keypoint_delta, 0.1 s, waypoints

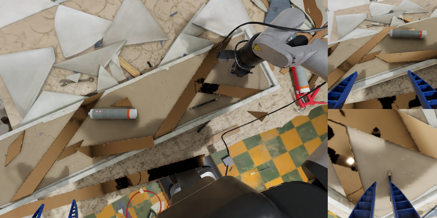R 334 655 255, 6 100 6, 22 -7 97, 25. L -363 520 -286, -11 58 81, 99 1 13, 102. Camera 795, 0 100 10, 100 0 0

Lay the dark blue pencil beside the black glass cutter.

R550510511498500494502500502
